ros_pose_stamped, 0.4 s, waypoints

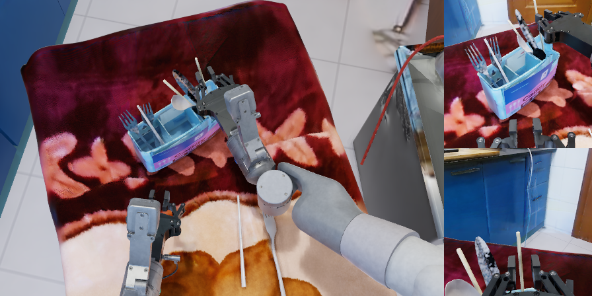R 658 4 168, 96 29 -5, 29 -96 4, 17. L 440 123 174, 87 -24 -42, -26 -96 0, 17. Camera 177 63 1097, 34 -6 -94, -18 -98 0
right_pose: {position: {x: 0.6578, y: 0.0036, z: 0.1685}, orientation: {x: -0.716, y: -0.121, z: -0.682, w: 0.086}}
right_gripper: {position: 0.0171}
left_pose: {position: {x: 0.4403, y: 0.1235, z: 0.1742}, orientation: {x: 0.836, y: -0.114, z: 0.532, w: 0.070}}
left_gripper: {position: 0.0172}

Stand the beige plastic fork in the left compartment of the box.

right_pose: {position: {x: 0.6315, y: -0.0048, z: 0.1728}, orientation: {x: -0.716, y: -0.120, z: -0.682, w: 0.086}}
right_gripper: {position: 0.0181}
left_pose: {position: {x: 0.4329, y: 0.0940, z: 0.1607}, orientation: {x: 0.846, y: -0.095, z: 0.522, w: 0.060}}
left_gripper: {position: 0.0183}
